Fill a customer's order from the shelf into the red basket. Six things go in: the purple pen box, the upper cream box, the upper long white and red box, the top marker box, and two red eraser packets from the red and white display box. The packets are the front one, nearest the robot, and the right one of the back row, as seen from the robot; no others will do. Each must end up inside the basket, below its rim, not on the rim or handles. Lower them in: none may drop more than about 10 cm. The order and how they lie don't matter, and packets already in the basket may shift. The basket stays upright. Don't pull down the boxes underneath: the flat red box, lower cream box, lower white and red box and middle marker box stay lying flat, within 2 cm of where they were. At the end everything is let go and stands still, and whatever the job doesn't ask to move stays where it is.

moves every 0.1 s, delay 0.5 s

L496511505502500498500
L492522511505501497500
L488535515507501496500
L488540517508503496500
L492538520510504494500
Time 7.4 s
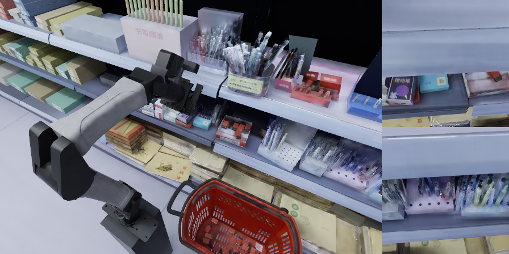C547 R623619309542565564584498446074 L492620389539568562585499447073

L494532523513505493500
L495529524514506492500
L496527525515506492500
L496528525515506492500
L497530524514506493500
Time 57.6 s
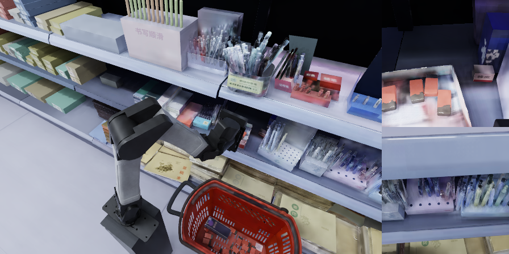C547 R623618309542565564584498446073 L540660390551542575582501443033

L518512520499503501500
L511511513499503502500
L507510507499503502500
L504509504499503502500
L503509504499503502500
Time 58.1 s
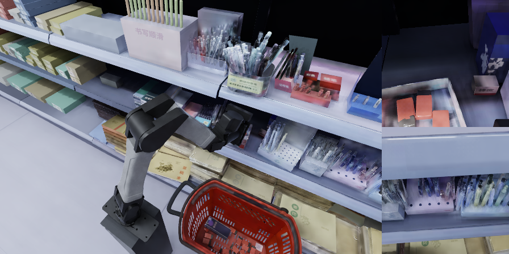C547 R623618309542565564584498446073 L548664399556543571578500438033

L503509504500502502500
L503509504
L503512505499502503500
L503513505498501503500
L504513505497501503500
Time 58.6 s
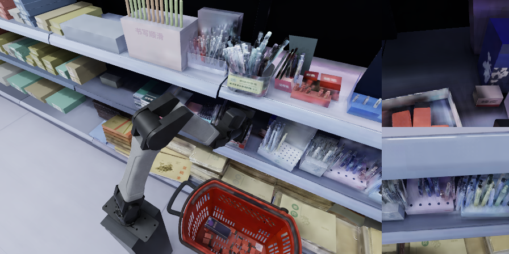C547 R623618309542565564584498446073 L551665402557543570578500437033

L503513504496500503500
L502510502497500502500
L500507500
L499504499
L500502499
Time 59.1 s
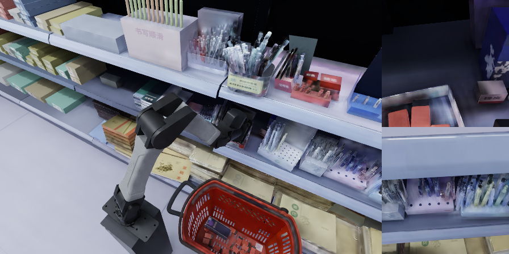C547 R623618309542565564584498446073 L551668403556546569577501436033

L500502499499500500493
L500502499499500500493
L500502500499500500487
L500501500500500500487
L500501500500500500488
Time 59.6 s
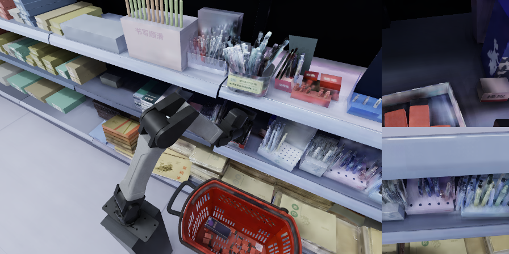C547 R623618309542565564584498446073 L552671404556548568577501436033

L500501500500500500490
L500501500500500500491
L500501500500500500493
hold
L501493499502500498490
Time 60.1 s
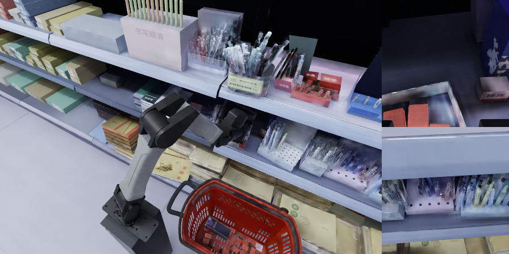C547 R623618309542565564584498446073 L552671404556549567577501436019

L501486498505500495490
L501477498508500492490
L501468498511500490490
L498461496512500489490
L497454495514500488490
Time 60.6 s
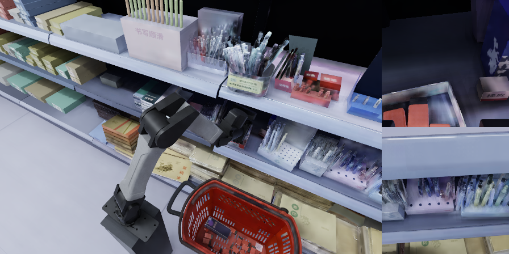C547 R623618309542565564584498446073 L552671404556549567577501436019

L495453492514500488490
L495454490513500488490
L494459490512499490490
L497464494510499492490
L497468495509499493490
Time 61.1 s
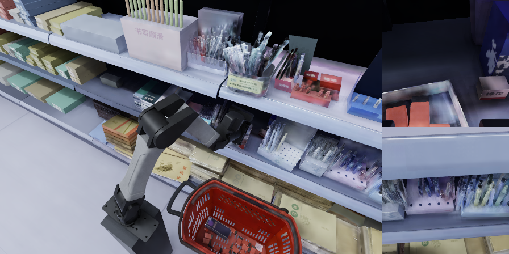C547 R623618309542565564584498446073 L550670403558543569576500436019

L496470495508499493490
L494471494508499493490
L495471494507499493490
L496471494507499493490
L496471494507499494490
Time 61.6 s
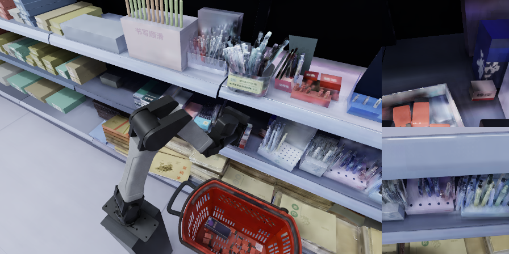C547 R623618309542565564584498446073 L548664399561534571576500435019

L497472495507499494490
L498474497507499495490
L499475499506498495490
L499477499506498495490
L499477499505499495490
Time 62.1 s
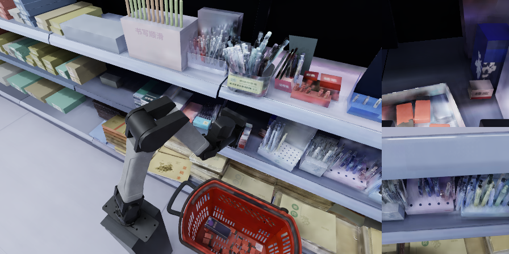C547 R623618309542565564584498446073 L546663397562531572576500435019

L499477499505499495490
L500480500504499496490
L501485500503499497490
L500495500
L499502499
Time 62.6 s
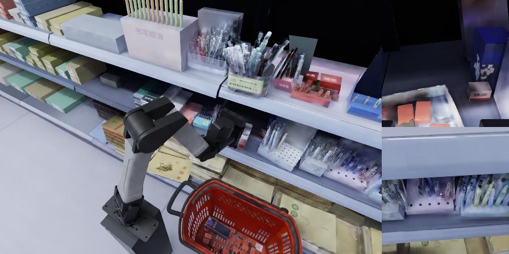C547 R623618309542565564584498446073 L545661396562529573576501435019

L498505499
L499505499
L499504500
L499503500
L500503500
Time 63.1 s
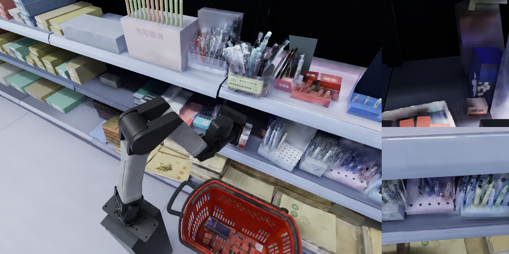C547 R623618309542565564584498446073 L546655396563522575577500436019

L500503500
L500503500
L500503500
L500503500
L495506486498505503490
L491508472497509504490
L487511459496513506490
L490508453496516506490
L494506453496518505490
L497504467497514503490
L497509467497514505490
